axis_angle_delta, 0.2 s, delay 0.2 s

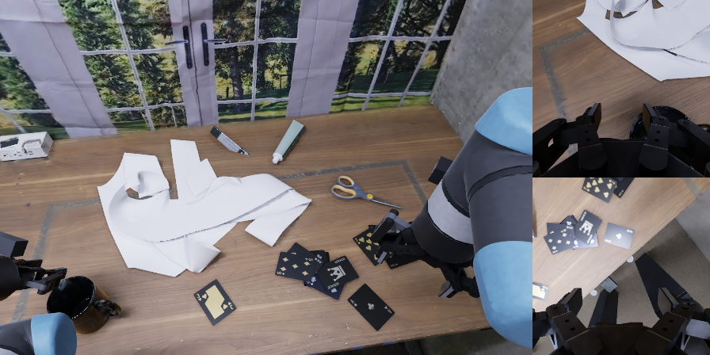R 327 -247 304, -1 2 -100, -68 -73 -1, 85. L 497 382 150, 49 -16 -86, -42 -90 -8, 48. Camera 163 -4 775, 62 -10 -78, -15 -99 0

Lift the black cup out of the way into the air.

right position: 0.0 0.0 0.0
left position: -5.3 1.2 -0.1; rotation: -0.63 -0.28 0.72 9.2; gripper: 4.8
